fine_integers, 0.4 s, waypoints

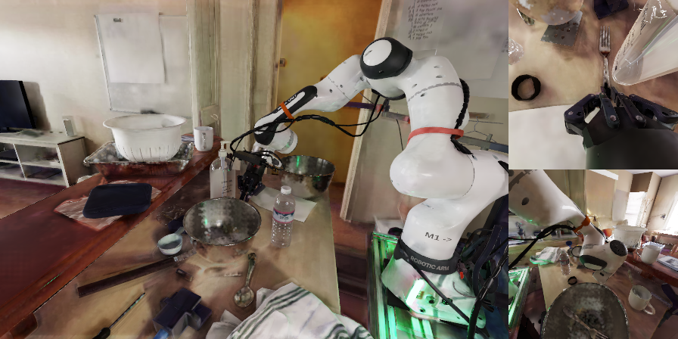R 574 -149 21, 15 47 -87, 96 -29 1, 21. Camera 214 636 505, 35 -86 -38, -92 -39 4
57353,-14880,2071,-22289,-16578,-5935,2125

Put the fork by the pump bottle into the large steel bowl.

54124,-18491,8719,-21457,-18043,-5429,18
